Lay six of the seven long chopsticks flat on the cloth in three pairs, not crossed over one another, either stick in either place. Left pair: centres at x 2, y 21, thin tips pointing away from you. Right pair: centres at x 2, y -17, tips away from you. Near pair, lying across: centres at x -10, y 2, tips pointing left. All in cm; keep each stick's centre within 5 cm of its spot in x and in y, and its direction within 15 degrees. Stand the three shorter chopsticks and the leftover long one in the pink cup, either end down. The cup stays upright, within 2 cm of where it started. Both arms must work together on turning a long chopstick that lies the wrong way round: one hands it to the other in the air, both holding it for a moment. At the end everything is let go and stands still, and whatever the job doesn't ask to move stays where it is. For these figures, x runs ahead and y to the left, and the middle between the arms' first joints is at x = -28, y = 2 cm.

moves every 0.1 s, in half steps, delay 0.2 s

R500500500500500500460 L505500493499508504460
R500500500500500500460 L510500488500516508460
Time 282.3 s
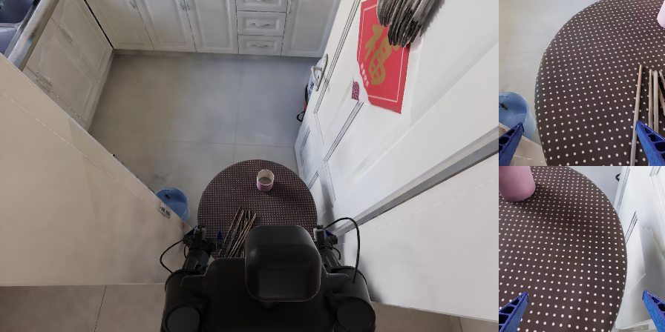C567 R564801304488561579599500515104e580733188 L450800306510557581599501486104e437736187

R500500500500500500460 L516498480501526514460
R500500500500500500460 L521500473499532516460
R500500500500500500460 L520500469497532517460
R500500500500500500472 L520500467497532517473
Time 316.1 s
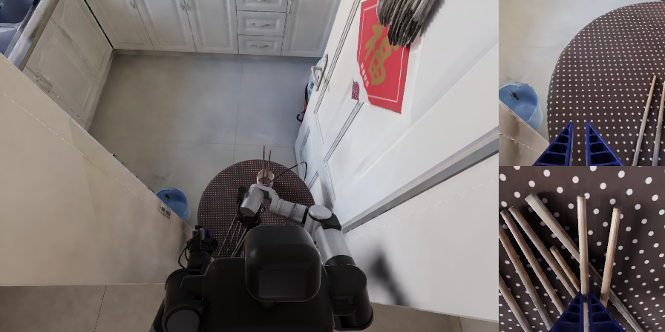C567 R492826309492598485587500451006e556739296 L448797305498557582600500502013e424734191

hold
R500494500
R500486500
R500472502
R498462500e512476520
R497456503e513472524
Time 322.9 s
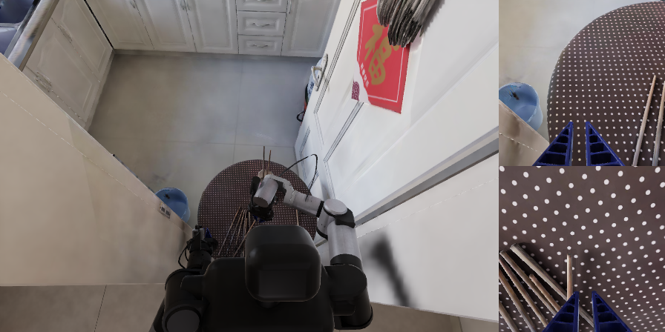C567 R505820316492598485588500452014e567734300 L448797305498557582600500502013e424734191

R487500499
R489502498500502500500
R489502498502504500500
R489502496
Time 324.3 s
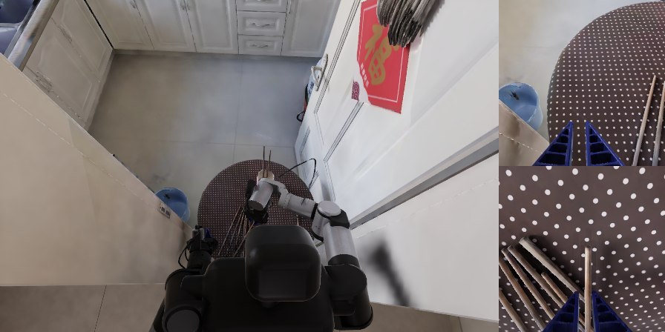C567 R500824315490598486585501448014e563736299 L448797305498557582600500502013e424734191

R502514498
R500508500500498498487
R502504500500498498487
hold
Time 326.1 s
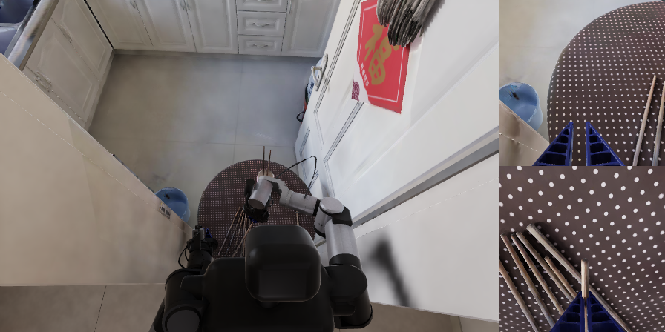C567 R500817315491599485586500448005e566732302 L448797305498557582600500502013e424734191

R525500511500494500497
R548502523500488500497
R562504532500486500497
R564504529500484500497
R564504529500486500497
R564502529500486500497
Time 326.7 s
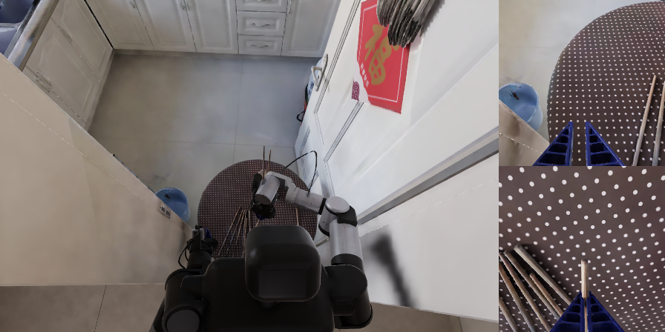C567 R510817319493599485590500457005e570731302 L448797305498557582600500502013e424734191

R566502531500486500497
R564504529500486498497
R564504529500486498497
R564502531500484500497
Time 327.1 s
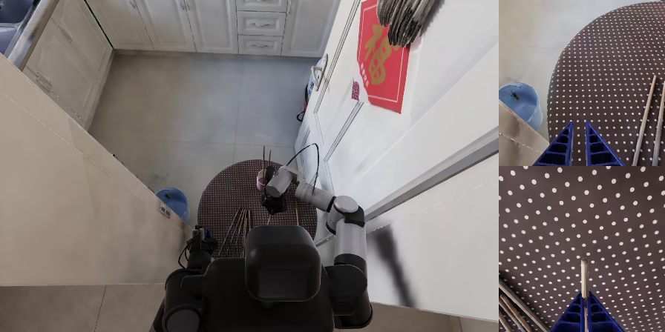C567 R525818326495599484595500470005e577728302 L448797305498557582600500502013e424734191

R564502533500486500497
R562502532500486500497
R564502531500484500497
R564502531500486500497
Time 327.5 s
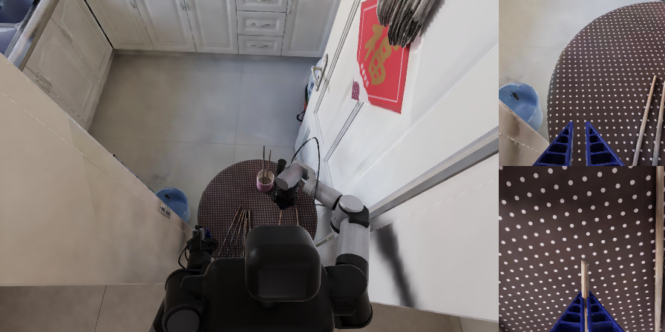C567 R538819332497599483598500482005e580727303 L448797305498557582600500502013e424734191

R564502533500486498497
R566502533500486498497
R562502532500486500497
R552518526500488500497
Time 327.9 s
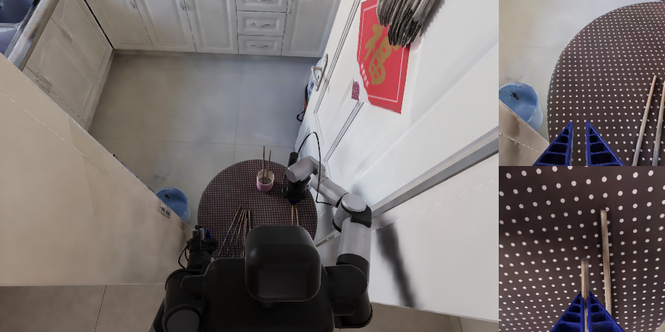C567 R552819339499598483600500495005e580725303 L448797305498557582600500502013e424734191

R543534521500492500497
R525526511
R511522504
R498530502
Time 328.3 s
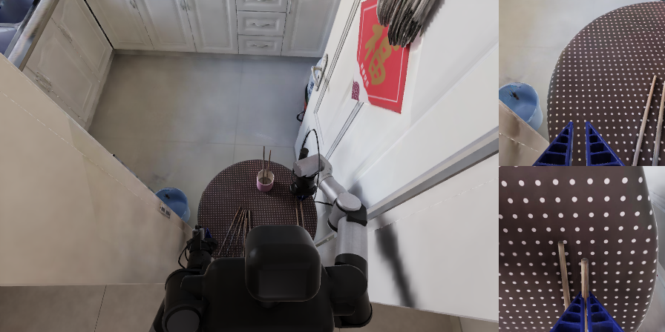C567 R561824342500598482600500501005e575726304 L448797305498557582600500502013e424734191

R500520498500500500514
R504506499502500498509
R502502502502500498505
hold
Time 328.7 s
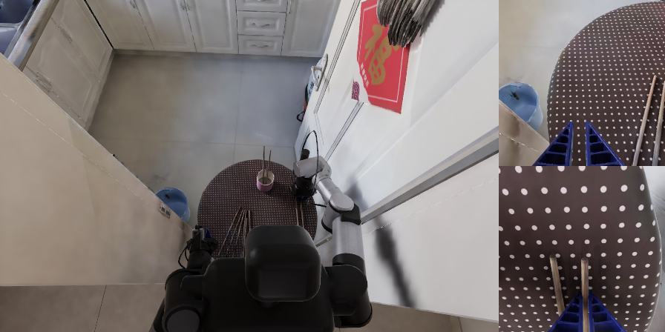C567 R561827343500599483600500501014e572727304 L448797305498557582600500502013e424734191

hold
hold
R502488500
R502476500
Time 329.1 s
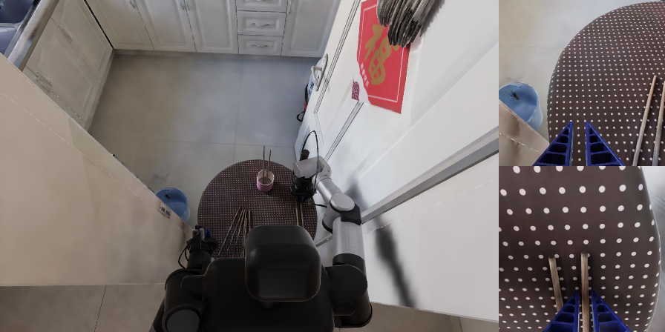C567 R561827343500599483600500501013e573727304 L448797305498557582600500502013e424734191

R502460500
R498448498
R496466501
R493488504
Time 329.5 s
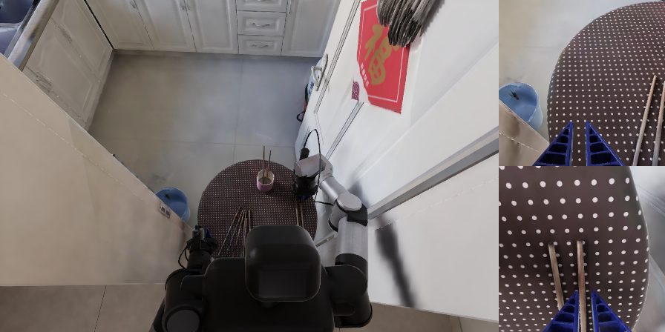C567 R561821342501598483600499501013e578725304 L448797305498557582600500502013e424734191

hold
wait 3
R482500481
R463500463502500502500
R454502448
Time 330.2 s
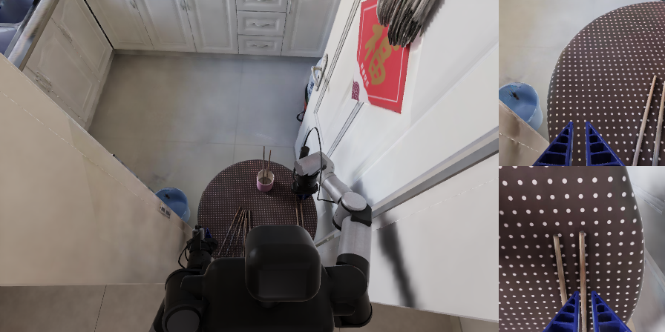C567 R559818342501599483600499500013e582724303 L448797305498557582600500502013e424734191

R453504444504496501500
R454504446
R454504446502496500500
R452502447504498499500
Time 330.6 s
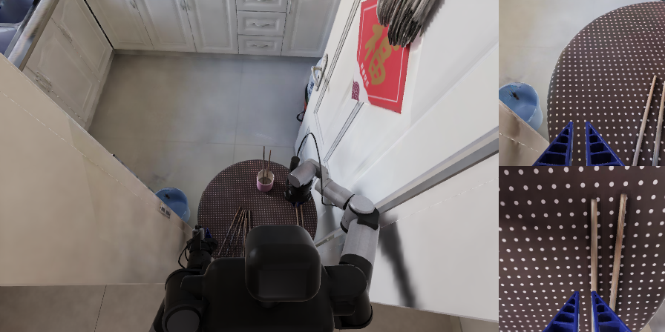C567 R550818331500599486600500501013e587725301 L448797305498557582600500502013e424734191

R454502446
R456504446504498501500
R454504446
R453502444502496502500
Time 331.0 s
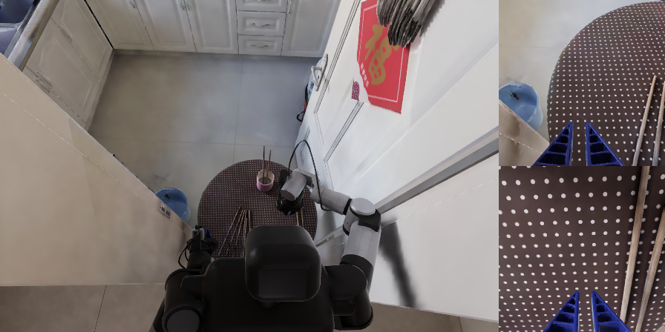C567 R540819321500599489600500500013e588727299 L448797305498557582600500502013e424734191

R452502447
R453504443502498500500
R453504444504498499500
R453502444
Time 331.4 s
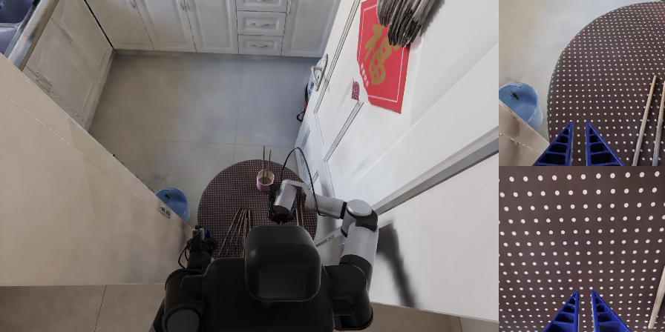C567 R531819312500600491600500501013e587729298 L448797305498557582600500502013e424734191

R453502444502498502500
R456502446504498501500
R455502444
R451502445502498500500
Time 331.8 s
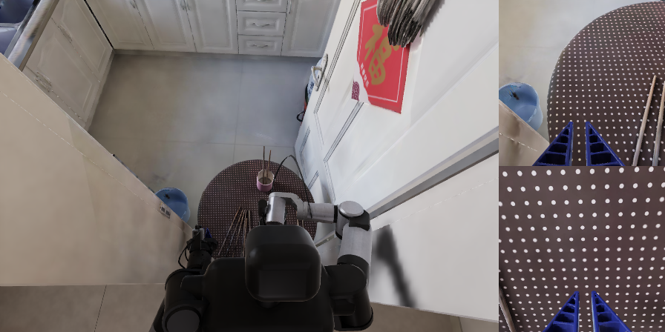C567 R520819300500600494600500501013e581733298 L448797305498557582600500502013e424734191

R454502448504500499500
R454502446
R455502444504498501500
R459502450
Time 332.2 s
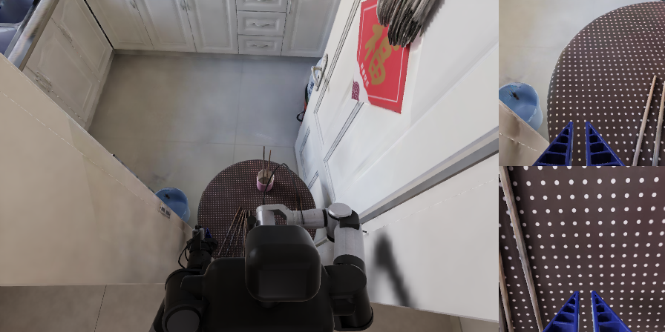C567 R510819290500600496600500501013e573737297 L448797305498557582600500502013e424734191

R476502466
R480502476
R480504476502500500500
R478502474
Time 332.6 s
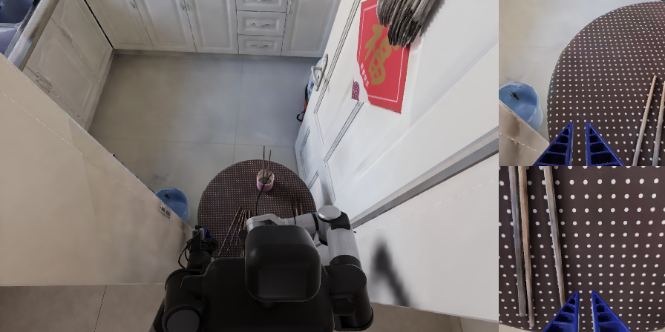C567 R504819283500600498600500502013e567740296 L448797305498557582600500502013e424734191

R486502481
R488502484502500500500e481494506
R491504488e483492508
R492502490
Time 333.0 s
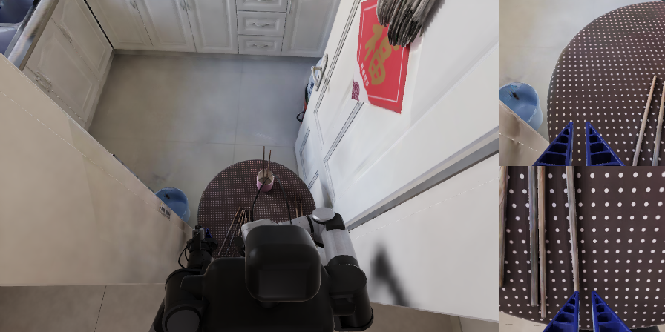C567 R500820278499600499600501502013e563741295 L448797305498557582600500502013e424734191

R494502489
R494502491
R494502493
R494502493
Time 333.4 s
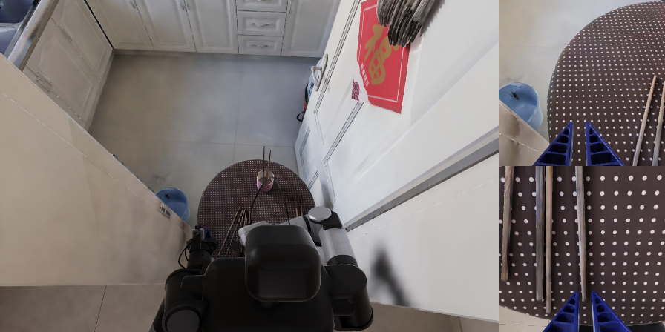C567 R498820276499600499600501502013e560741295 L448797305498557582600500502013e424734191

R499502496e491492506
R502502498e493492508
hold
hold
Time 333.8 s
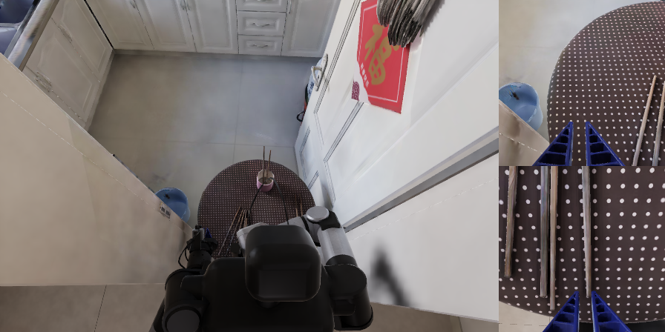C567 R497820275499600500600501502013e558740296 L448797305498557582600500502013e424734191

hold
R504520501
R507538505502498500500
R507538505
R504528499
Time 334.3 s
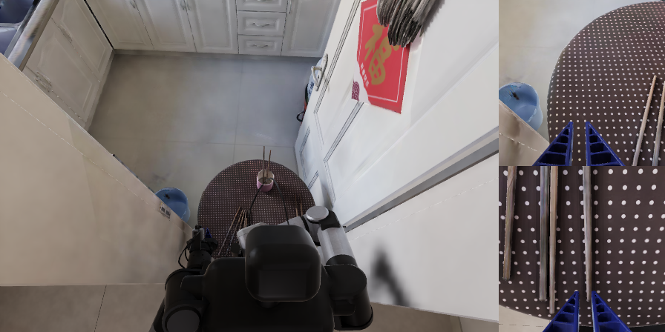C567 R497823276499600500600501502013e558741295 L448797305498557582600500502013e424734191

R500518498
R500512498
R500506500500500500487
R500504500500500500487
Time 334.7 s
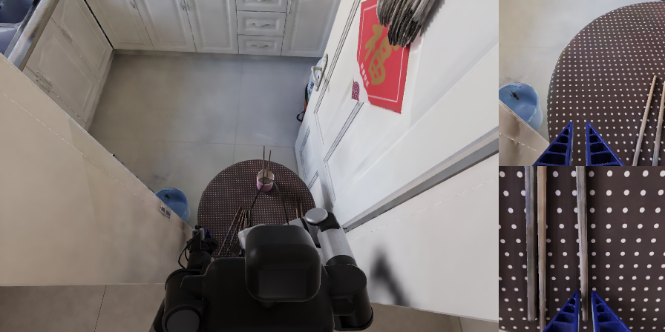C567 R498828276500600500600500502013e559742294 L448797305498557582600500502013e424734191

hold
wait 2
R500494500
R500486500
R500472498
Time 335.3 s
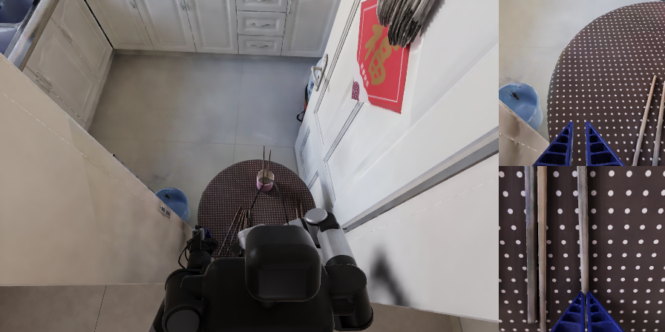C567 R498828276500600500600500503004e559742294 L448797305498557582600500502013e424734191

R498462500
R498456500
R498452502
R497468503
